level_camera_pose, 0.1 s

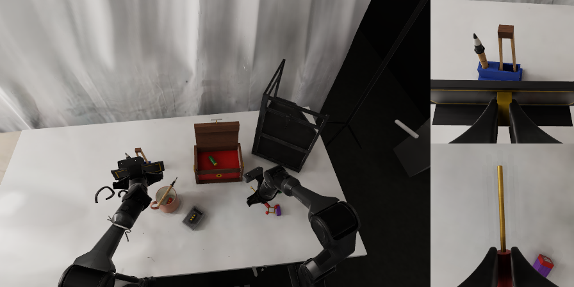R 174 990 412, -4 100 5, 85 0 52, 13. L -291 858 458, -25 66 71, 96 8 26, 12. Camera 1057, -1 82 57, 100 1 0
R543747353496600505585500552013 L427715364475566571596508526012

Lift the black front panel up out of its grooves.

R539747353496599510589499546000 L420718363473565571596510528000
